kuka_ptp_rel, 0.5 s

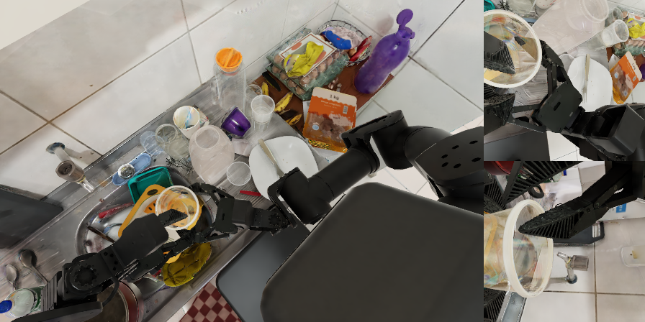R joints -26 -38 81 -126 -32 6 -43, 349 114 307, 76 63 -14, 64 -77 -2, 81. L joints -19 63 -15 -153 19 60 -68, 289 106 358, 2 -59 -80, -99 9 -9, 27. Camera 175 43 925, 24 -22 -95, -67 -75 0

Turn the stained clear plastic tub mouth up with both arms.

R: PTP_REL {A1 6.40, A2 -2.42, A3 3.38, A4 9.96, A5 7.71, A6 -13.40, A7 0.86}
R: GRIP(70.5)
L: PTP_REL {A1 12.12, A2 13.59, A3 15.34, A4 0.75, A5 -4.62, A6 -10.87, A7 -4.21}
L: GRIP(27.6)
